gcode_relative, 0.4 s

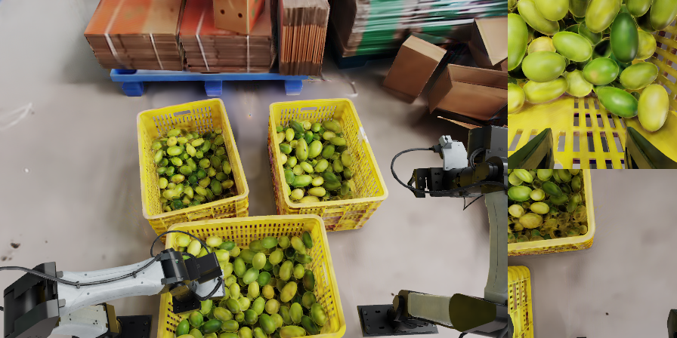R 270 -443 505, 45 0 -89, -2 -100 -1, 98. L 67 182 254, -9 -1 -100, -98 -17 9, 48. Camera -94 27 1163, 54 -4 -84, -4 -100 2

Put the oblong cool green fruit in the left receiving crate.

T2 G91 G1 X-26.6 Y-15.1 Z-57.9 A0.5 B7.4 C7.1 S47.5
